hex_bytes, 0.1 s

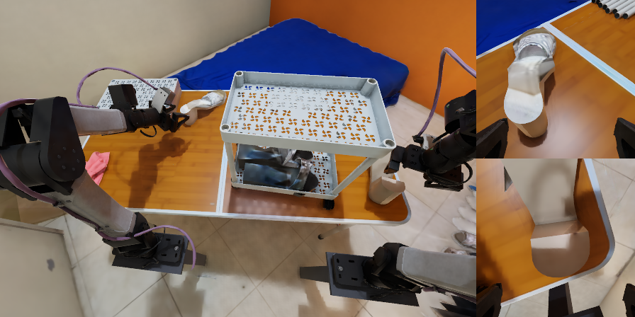R 428 485 214, 6 100 5, 89 -3 -46, 89. L -245 502 498, 59 50 64, 73 1 -69, 76. Camera 620, -5 86 51, 100 5 0

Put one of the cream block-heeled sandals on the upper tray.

8008008008008008000007F77DF8168228157E5247
